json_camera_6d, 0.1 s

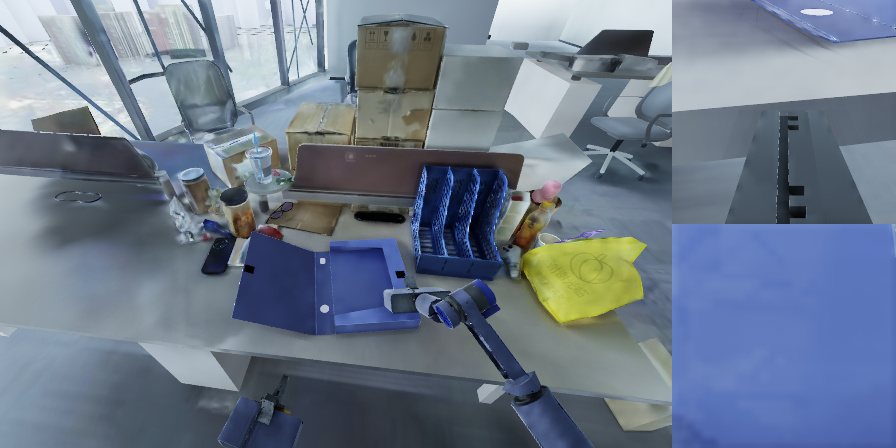R 201 204 797, -4 11 99, 100 -5 4, 82. L -125 381 655, 30 -56 77, 95 19 -23, 0. Base. Camera 741, 0 -74 -67
{"right": {"position": [0.201, 0.204, 0.797], "rotation": [-0.055, -0.992, 0.111, 0.998, -0.050, 0.042], "gripper": 0.082}, "left": {"position": [-0.125, 0.381, 0.655], "rotation": [0.020, -0.802, -0.597, 0.954, 0.194, -0.229], "gripper": 0.000}, "base": [0.000, 0.000, 0.000]}

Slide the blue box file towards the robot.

{"right": {"position": [0.200, 0.205, 0.798], "rotation": [-0.054, -0.993, 0.110, 0.998, -0.049, 0.042], "gripper": 0.082}, "left": {"position": [-0.125, 0.382, 0.658], "rotation": [0.019, -0.802, -0.597, 0.954, 0.194, -0.230], "gripper": 0.000}, "base": [0.000, 0.000, 0.000]}
